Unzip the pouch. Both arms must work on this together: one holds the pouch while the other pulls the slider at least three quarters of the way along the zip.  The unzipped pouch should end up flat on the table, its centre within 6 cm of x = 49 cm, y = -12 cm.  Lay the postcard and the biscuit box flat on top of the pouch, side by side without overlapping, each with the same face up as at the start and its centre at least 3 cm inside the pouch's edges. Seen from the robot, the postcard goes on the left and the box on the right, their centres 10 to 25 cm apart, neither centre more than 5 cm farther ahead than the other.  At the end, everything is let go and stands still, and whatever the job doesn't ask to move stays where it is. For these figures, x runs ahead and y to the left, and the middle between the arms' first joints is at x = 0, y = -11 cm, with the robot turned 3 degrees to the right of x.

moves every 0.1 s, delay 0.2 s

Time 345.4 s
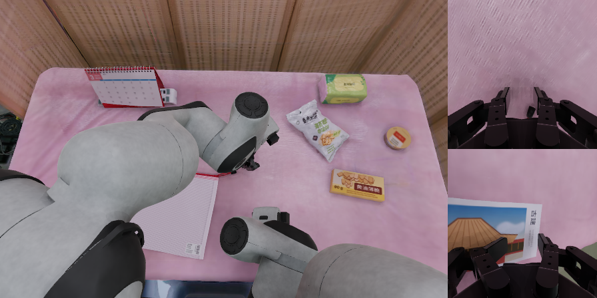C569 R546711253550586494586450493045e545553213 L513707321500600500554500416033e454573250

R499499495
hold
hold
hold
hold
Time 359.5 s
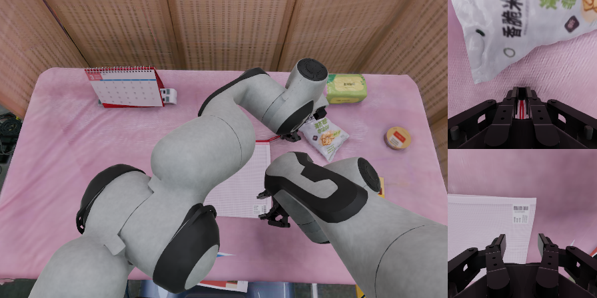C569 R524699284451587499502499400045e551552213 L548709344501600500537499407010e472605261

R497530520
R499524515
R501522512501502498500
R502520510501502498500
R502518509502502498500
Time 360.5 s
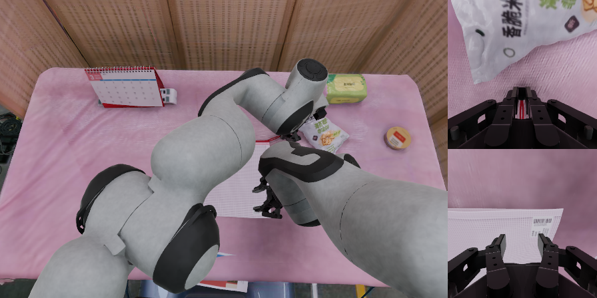C569 R522710290450587499500499400045e549559227 L548709344501600500537499407010e472605261

R503516506501502498500
R504516506
R504516506
R504516506501502498500
R504516506501502498500
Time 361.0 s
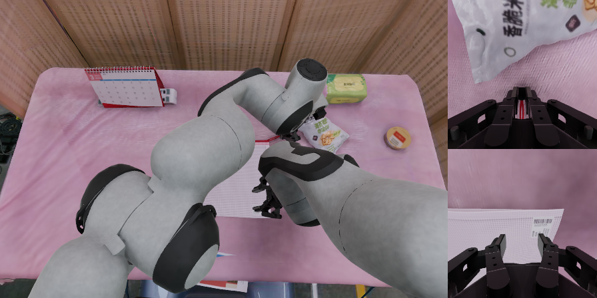C569 R522710290450587500500500400045e549559228 L547709344501600500537500407010e472605261

R504516506500503498500
R504516506500503498500
R504516506500503498500 L494499500
R504516506500503498500 L488499500
R504516506500503498500 L475500501
R504516506500503498500 L463499501
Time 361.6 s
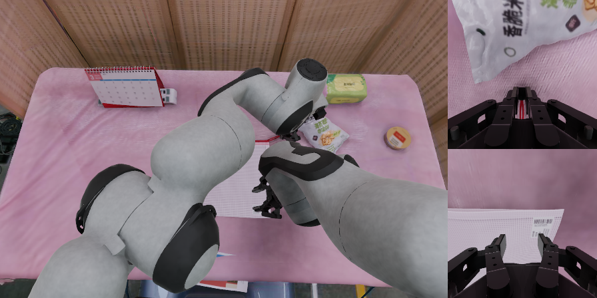C569 R522710290450586500500500400045e549559228 L547709344501600500537499407010e471604261

R504516506500503498500 L453499500
R505515505500503498500 L446498500
R506515504500503498500 L443498499
R507515503500502498500 L442497498
R507515502500502497500 L442497497
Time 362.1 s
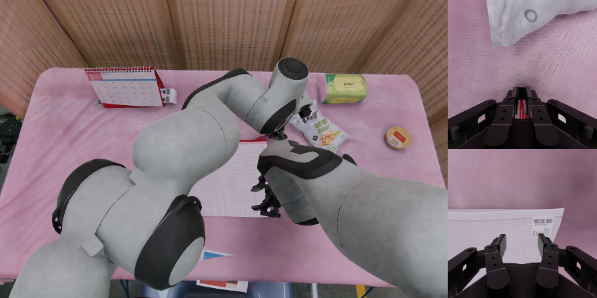C569 R521710291449586500499500400045e549559228 L536710346501600500540499408010e466598262

R507514501500502497500 L442496497500503499490
R508514501500502497500 L441496498500503499490
R508514501500502497500 L441496498500503499490
R508514501500502497500 L442496499500503499490
R508514501 L443496499501503499490
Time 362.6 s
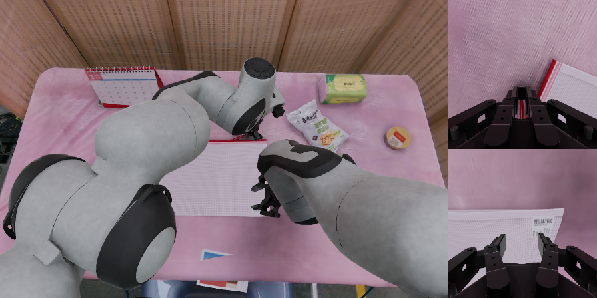C569 R521711292449586500499500400045e549559229 L517710346501600500540499408010e457590262

R508514501 L443496500501503499490
R508514501 L443496500
R508514501 L442497501
R508514501 L442497502
R508514501 L445497502
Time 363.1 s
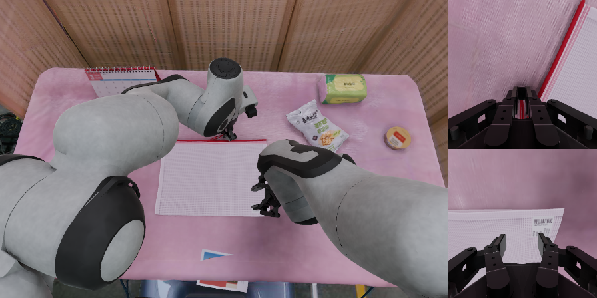C569 R521711292449586501499500400045e549559229 L498710346501600499540499408010e448583261

R508514501 L451496502
R508514500 L458496503
R508514500 L470496503
R508514500 L475496503
R508514500 L478496503
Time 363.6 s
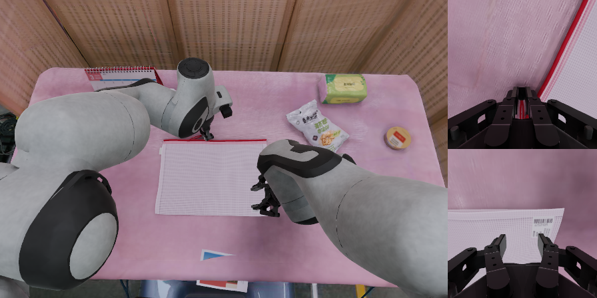C569 R521711292449586501499500400045e549560229 L481710346501600499539499408010e441579259

R507514500 L479497502
R507514500 L480497502
R507514500 L481497502
R507514500 L482497503
R507514500 L482497503
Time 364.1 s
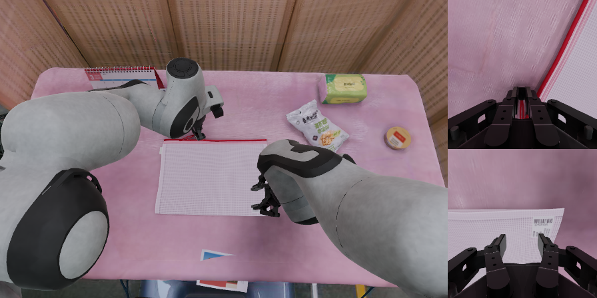C569 R521711292449586501498500400045e549560229 L476710346501600499539499408010e439578259

R507514500 L483497503
R507514500 L485497503
R507514500 L488497502
R507514500 L491497502
R507514500 L492497502
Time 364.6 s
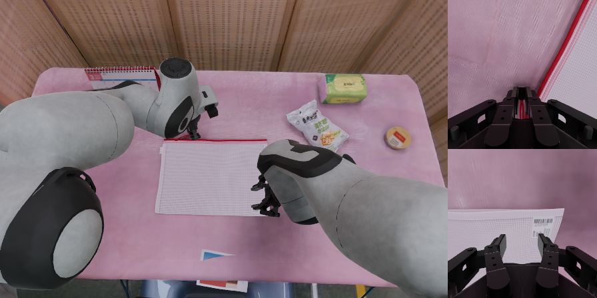C569 R521711292449586501498500400045e549560229 L473710346501600499539499408010e438578259

R507514500 L493497502
R507514500 L493497502
R507514500 L494497502
R507514500 L496497502
R507514500 L499498501
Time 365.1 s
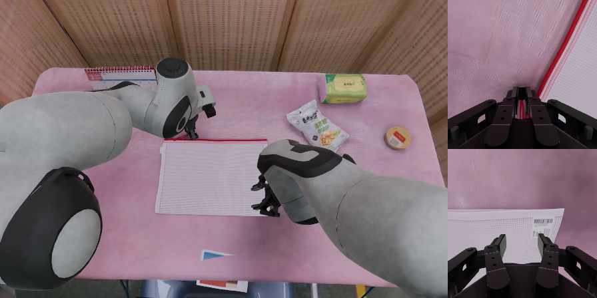C569 R521711292449586501498500400045e549560229 L471710346502600500538499408010e438578258

R507514500 L501498501
R507514499 L503499500
R507514499 L503500500
R507514499 L502500500
R506514499
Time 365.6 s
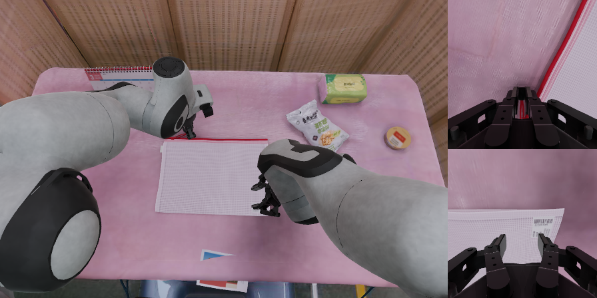C569 R521711292449586501498500400045e549560229 L470709347502600500537500407010e438577258

R506514499
R506514499
R506514499500500497540 L501501499499500500516
R506514499500500497540 L501501499499500500516
R507514499500501497537 L501501499499500500516
R506512499500501498529 L500501499499499500508
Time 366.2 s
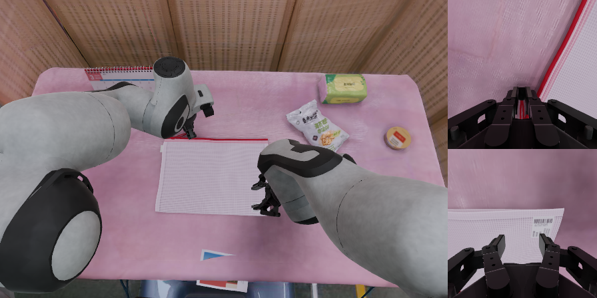C569 R521711292450586501498500400052e549560229 L471709347502600501537500407014e438577258

R505511499500500499520 L498502499
R504508499500500499512 L497502499
R503506501 L497502499
R503505501 L497502499
R503505501 L498502500
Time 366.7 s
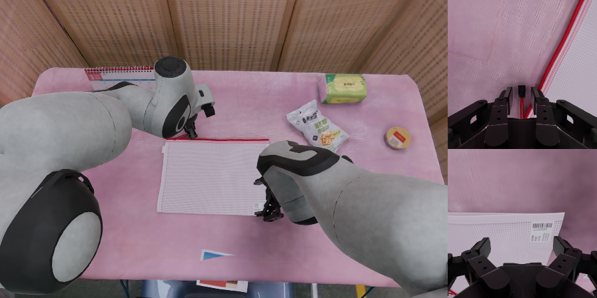C569 R522713292451587501499500400085e549561230 L471709347502600501537500407026e438577258

R503505501 L498502500
R503505501
R503505501
R503505501 L501501501
R503505501 L502501501
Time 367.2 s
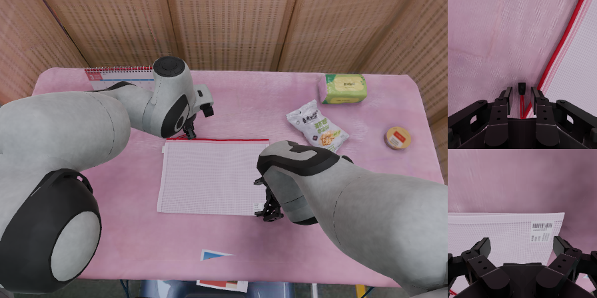C569 R522713292451587501499500400085e549560230 L470709347502600500537499407026e438577258

R506490501 L502500502
R508475501 L502499504
R510467501 L502498505
R514453501 L502484505
R516442498 L502470504
R525446496499503498500 L503459499
R535454494498504496500 L503452493
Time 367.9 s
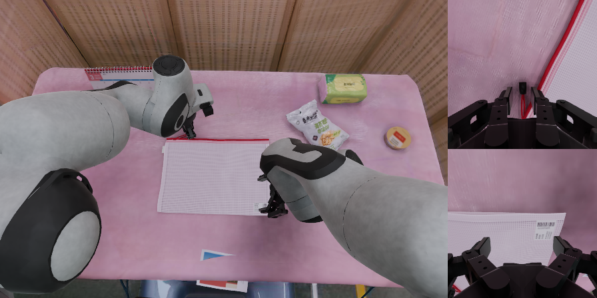C569 R525708294453588501499501400085e550559227 L470708347502600500537499407026e438576257

R533465492498504495500 L502456490
R536477492497504494500 L503468477503502501500
R539485493497504493500 L504480465505503502500
R542489495497505493500 L505488455507504502500
R532490495497504495500 L504493463507503502500
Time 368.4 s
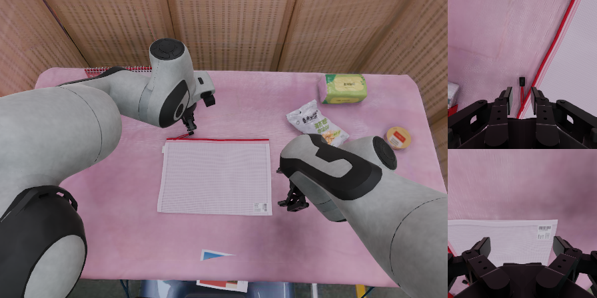C569 R539698297459591503496501400085e553554218 L472695346502600501537500407026e438570251

R533490498498504494500 L505494460508503503500
R535490501498505493500 L505495457509503504500
R541491505499505491500 L506496452511503504500
R532490505499505493500 L504495461509503503500
R535492506499505493500 L503495459510503503500
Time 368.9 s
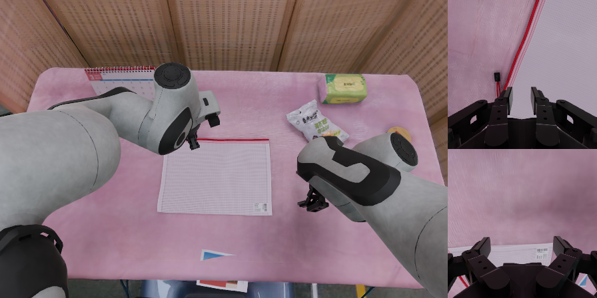C569 R553698296468595501493499400085e556554217 L475694332500600506534506406026e439563242

R538493507499505492500 L502494459511503503500
R544495508499505491500 L504495454511504503500
R535496507499504493500 L504494462509503502500
R536497507499505492500 L505494460509503502500
R539498508499505491500 L505493459510503501500
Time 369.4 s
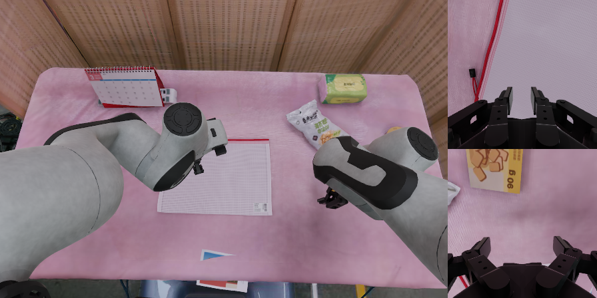C569 R568697298477597502490500401085e558554217 L477696318496599515530515406026e440558233

R544498509498505490500 L507495454511504501500
R535498508499505492500 L506495461509503500500
R537498509499505492500 L508494459508503500500
R540498509499505491500 L508494458509503500500
R546498510498505490500 L510494453510504500500
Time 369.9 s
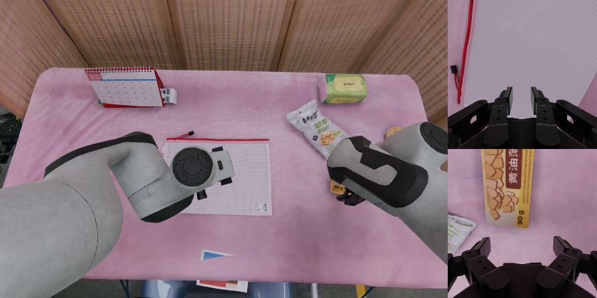C569 R582698300487599502486500401085e560555220 L480696304493597524526525407026e441554225

R536498508499505492500 L509495461508504499500
R530504507499505494500 L510495459507504499500
R525510506499504494500 L509495458508504499500
R524515506499504494500 L510496453509504500500
R519512505499504495500 L508495461507503500500
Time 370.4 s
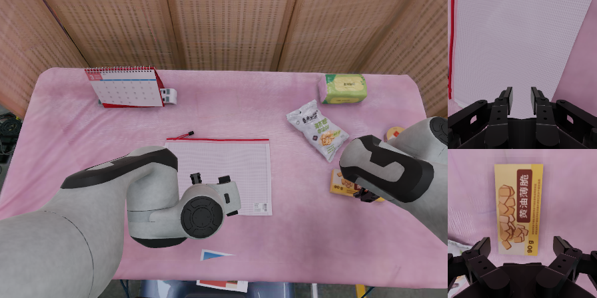C569 R595699302495600501483500401085e562557224 L482697290492594533522534408026e441552218

R513507504500503497500 L508495459507503500500
R508500504500503498500 L508494458509504501500
R505495504500502498500 L508495453510504502500
R504493503 L506495462508504502500
R503493503 L507494461509505501500
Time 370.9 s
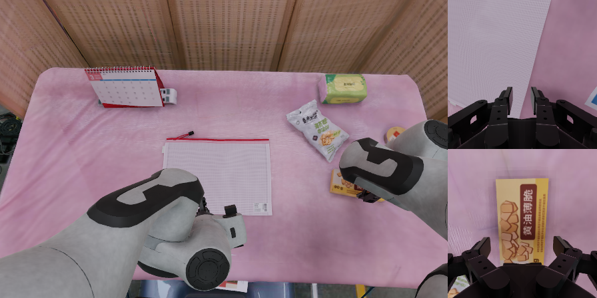C569 R600705303499600500482500402085e563560229 L486698274492591541518542411026e441550211

R502494501 L507494460511507501500
R501495500 L506495460512508500500
R500496498 L508495455514512500500
R498496498 L509495454517516499500
R497497498 L510494452519518498500
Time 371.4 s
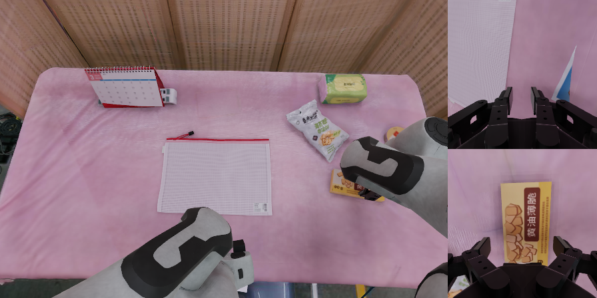C569 R601704304500600500480500402085e563560229 L489698261493587549512550414026e441549204

R497497498 L510493451520520497500
R497498497 L511493451520521497500
R498499497 L511493453519521497500
R498499496 L507493468514516497500
R499500496 L506497472512513497500
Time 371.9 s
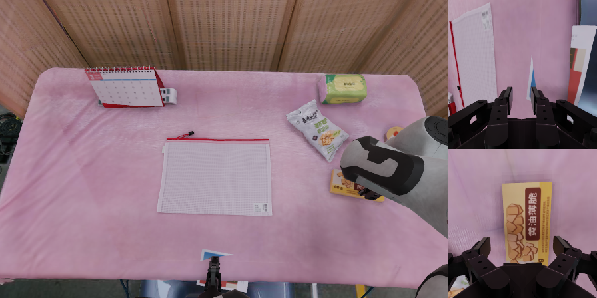C569 R601703305501600500480501402085e563560229 L493698243505574567495567426026e441549195

R499500497 L504500476510511498500
R499500498 L504504476509510499500
L502511477506507499500
L499515480502504500500
L497517484
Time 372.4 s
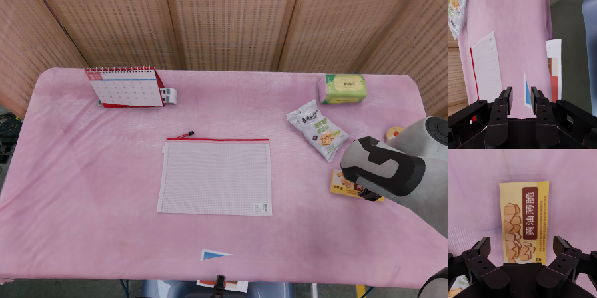C569 R601703304500600500480500402085e563560228 L497696234518562576486578439026e443549191

L499516487
L501515488
L502514488
L503514487
L503513487
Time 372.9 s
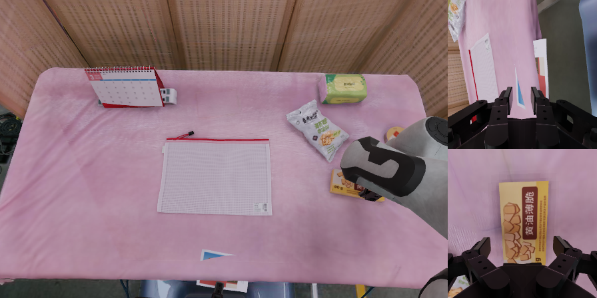C569 R601703304500600500480500402085e563560228 L495700230519561577485579441026e449550194

L503511489
L503508491
L502506493
L503504494
L503504494
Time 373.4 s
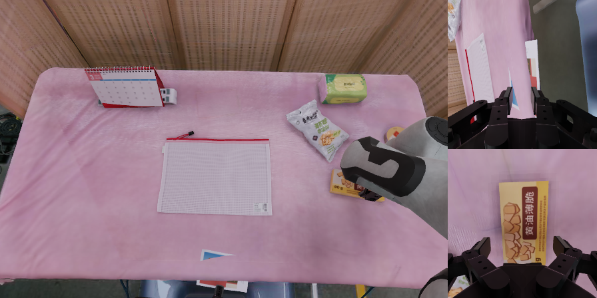C569 R601703304500600500480500402085e563560228 L495703228518562577485579440026e454552197

L503503494
L502503495
L501503496
L501502498
hold
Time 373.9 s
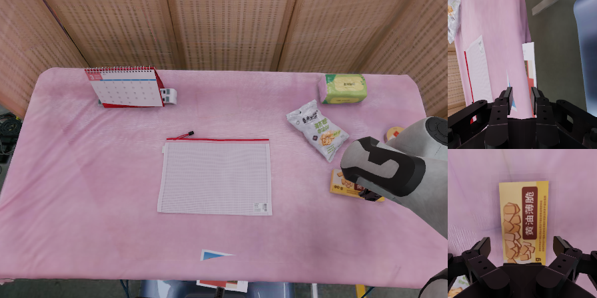C569 R601703304500600500480500402085e563560228 L496703227520562576484579440026e455552198

hold
hold
hold
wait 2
R502508498501499500500 L499505501501500500518
R503517496501497500500 L499512501501500500518
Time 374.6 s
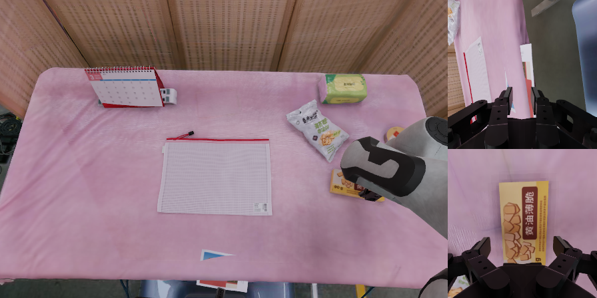C569 R601703304500600500480500402085e563560228 L496704227520562576484578440026e456552198

R503522496 L499518500500500500516
R504526499 L498524498499500501507
R504523502 L498521498
R503522504 L499517503502498500500
R503520505 L500513506505498499500
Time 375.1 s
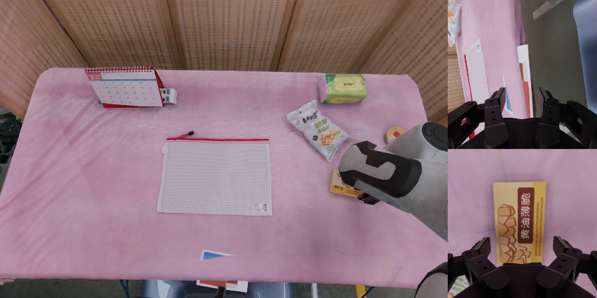C569 R601706301500600499482499402085e563561230 L496707227522560576484580442044e462555202

R503519506 L501511507507499499500
R503516506 L500510505505499500500
R504513506 L500510505506499500500
R504511506 L500508508508499499500
R504509507 L501508510509499499500
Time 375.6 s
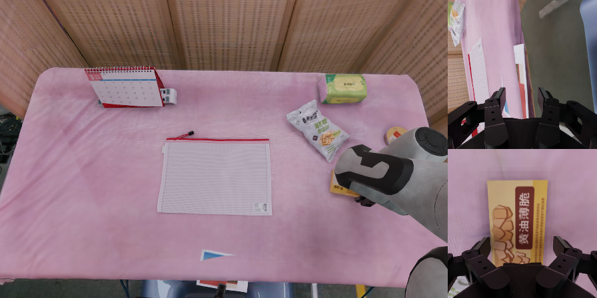C569 R601710301500600499483499402085e564562233 L497710228523555580486584447044e472561208

R504508507 L500509508508499499500
R503508507 L499508506505498500500
R503508507 L498507504503498500500
R503508506 L498505503
R503506505 L498503503
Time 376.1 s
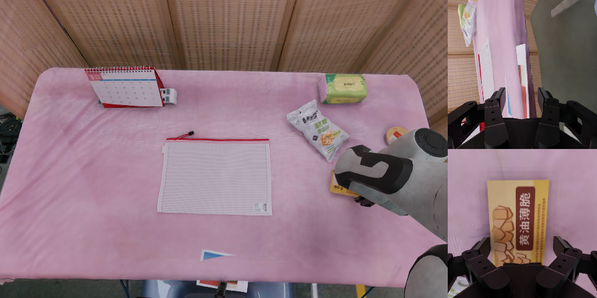C569 R601711301500600500483500402085e564563233 L498711230525546585488589455044e480567210

R502503504 L498502503
R501501502 L498501504
L498501503
L499501502
hold
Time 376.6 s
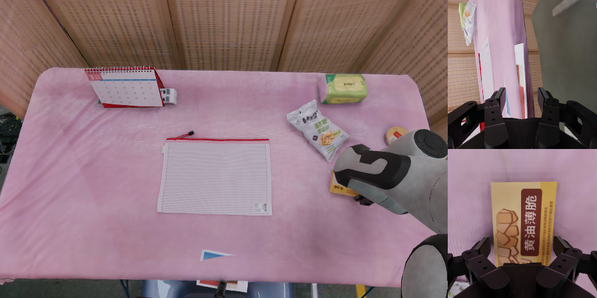C569 R602713303500600501483501402085e565564235 L497712231524545586489589456044e482568210

hold
hold
hold
hold
hold
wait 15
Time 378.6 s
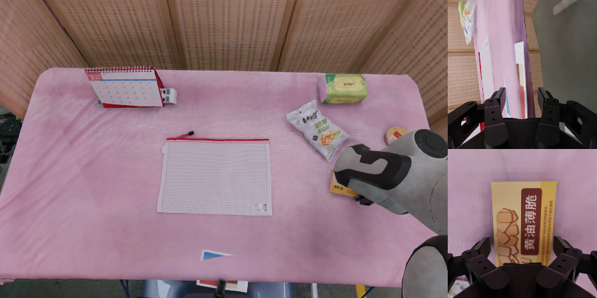C569 R601713303500600501483501402085e565564235 L497712231523545586489589456044e482569210

hold
R500500501500500500460 L500497500500500501460
R500500501500500500460 L500495500500500501460
R500500501500500500460 L500493500500501501460
R500500501500500500460 L501490500500501500467
R500502500499500500460 L502487501500501500476
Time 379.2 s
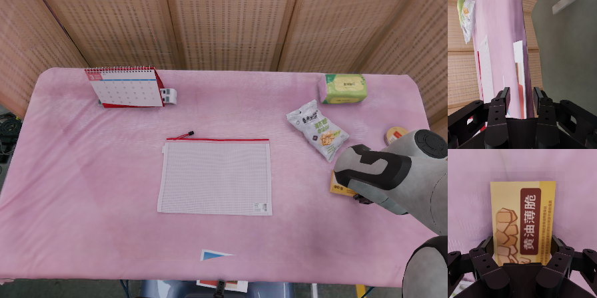C569 R601713302500600501483501402068e565564235 L497712231522546586489589456028e482569210

R500502500499500500460 L502485501501501500485
R500487500499500500460 L501481503500502500491
R500473501 L500479504500502501493
R497462501 L499477514499502501493
R494454501 L499475524499502501494
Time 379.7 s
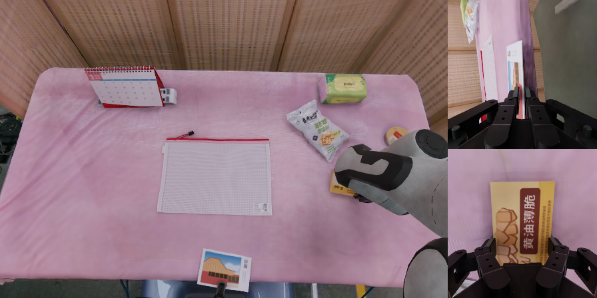C569 R601712302500600501483501402064e564563234 L498710232522545587490590457007e479566209

R479460501 L498476531
R465470500499500500490 L497478536
R459482497 L495482534
R454491496498499499490 L494485533
R453495497 L495484531
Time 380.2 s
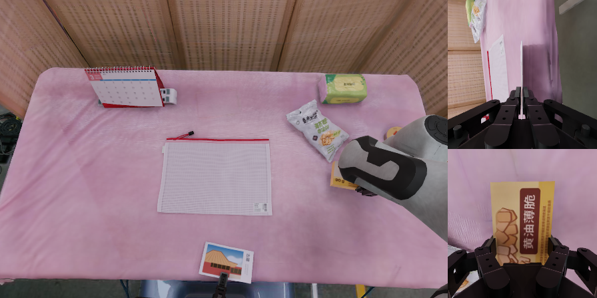C569 R596700305499600502484502401064e562558226 L499703239522545586490589456003e468558207

R452497498499499499490 L496484530501503501497
R464496499 L496485524501503501497
R465496500500500499490 L496488516501503501497
R464496501500500499490 L496491509501503501497
R458496502500499499490 L496494505501503501497
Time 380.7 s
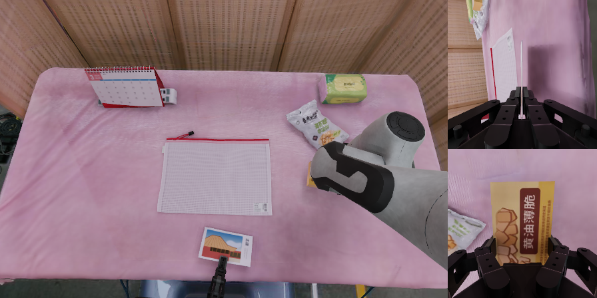C569 R579699305499600500487500401064e557556223 L499699248521546586490589455003e461555207

R465496502 L496495504501503501497
R463496502 L496496504501503501497
R462496502500500498490 L497496504501503501497
R458496503501499498490 L497496504
R466496502 L497497504
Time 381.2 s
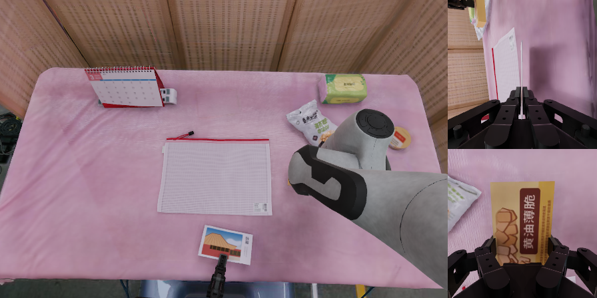C569 R563699306498600500490500400064e553556223 L498698249522546586489589456003e459554206

R464496502 L499497502
R463497503501500499490
R458497505
R466497505501500499490
R464497507501500498490
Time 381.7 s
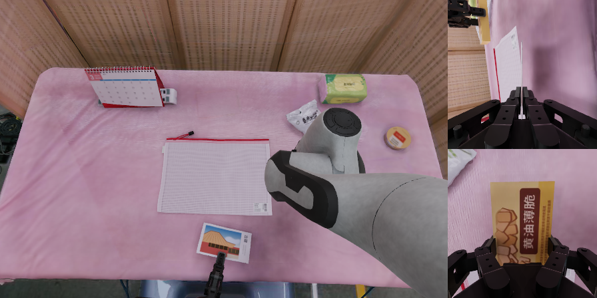C569 R549699306498600499493499400064e550556223 L497697250523545586488589456003e457553205

R463497509501499498490
R458497510
R465499510
R464500510500500498490
R462502511500499498490
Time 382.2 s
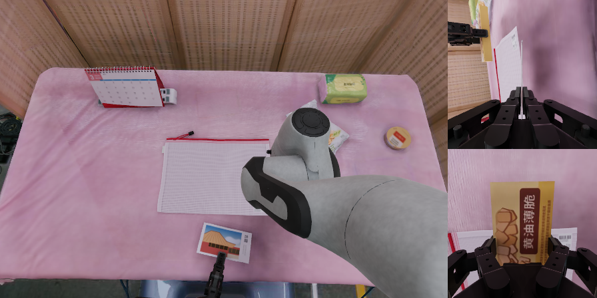C569 R534699307498600500495500400064e547556222 L497697250523545586488589456003e457553205

R457503511
R465504510
R468511510498500498490
R474516510
R482516510498501498490
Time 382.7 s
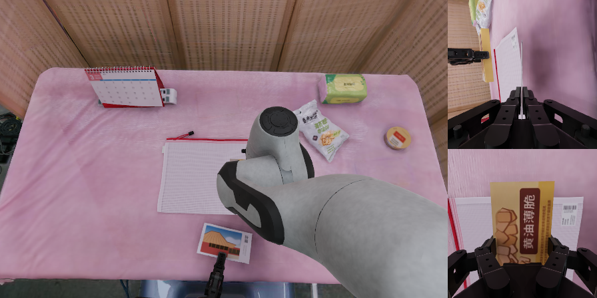C569 R519698308497600502498502400064e543557224 L498697250523545586488589456003e457553205

R488520509499501498490
R493522509
R495522509
R496521510
R496518510
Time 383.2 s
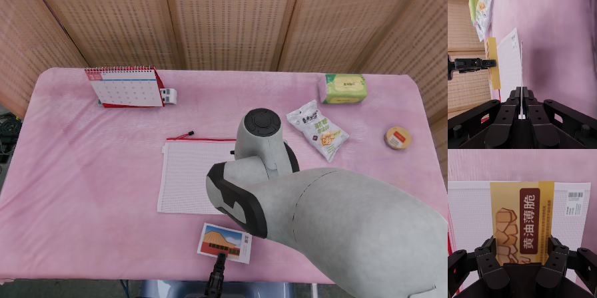C569 R515703308498600500499500400064e540560227 L498697250523545586488589456003e457553205

R495516510
R495514510
R495514509
R495514509
R495512509
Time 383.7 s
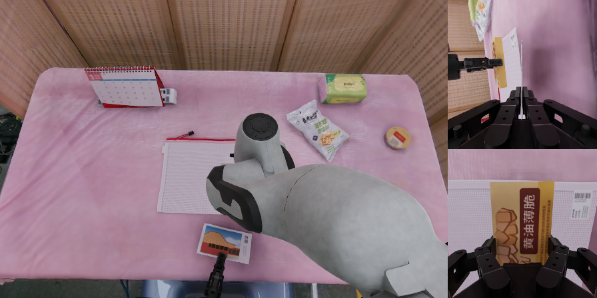C569 R515708308499600499499499400064e539562231 L498697250523545586488589456003e457553205

R496509509
R496507509
R496505509
R496504509
R496504509
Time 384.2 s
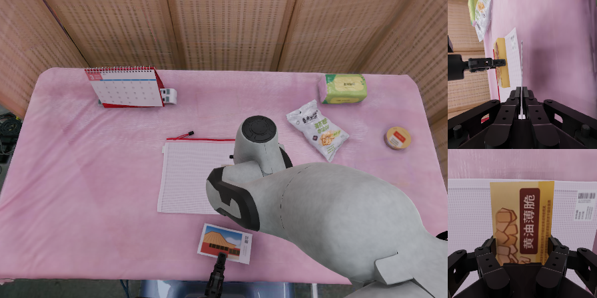C569 R515710308499600499499499400064e538564232 L498697250523545586488589456003e458553205

R496504508
R498504505
R499503503
R500502501
hold
